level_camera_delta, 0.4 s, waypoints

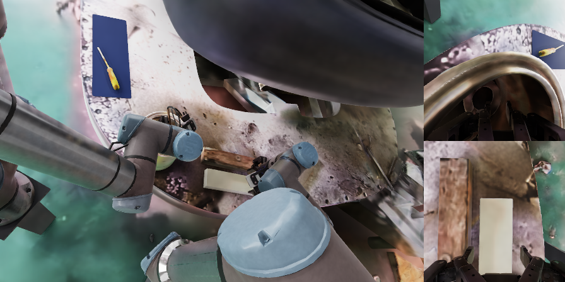R 493 781 257, 0 100 0, -5 0 -100, 81. L 125 773 390, -10 86 50, -16 -51 85, 30. Camera 847, 35 83 43, 92 -39 0

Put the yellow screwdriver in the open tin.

R500500500 L497397501500502501500
